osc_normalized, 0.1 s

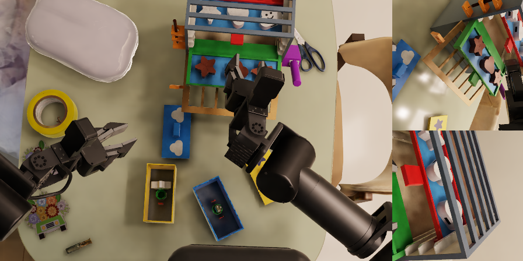R 531 -48 220, 91 -4 -42, -15 -96 -23, 52. L 361 208 203, 49 -66 -57, -81 -59 0, 29. Camera 163 45 1168, 22 1 -97, 5 -100 0

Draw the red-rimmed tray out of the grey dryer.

[0.043, 0.043, -0.003, -0.093, -0.031, 0.049, 0.02, 0.000, 0.000, 0.000, 0.000, 0.000, 0.000, 0.44]
